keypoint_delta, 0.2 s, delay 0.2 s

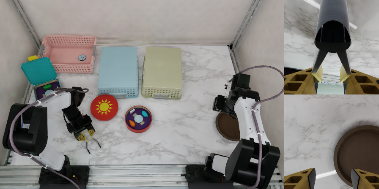R 370 842 430, 9 94 32, 97 0 -26, 46. L -231 925 328, 27 90 -34, 84 -5 53, 30. Camera 969, 1 86 51, 100 -1 0

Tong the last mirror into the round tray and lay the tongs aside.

R500500500505500499496500501 L504531524498494472490484467
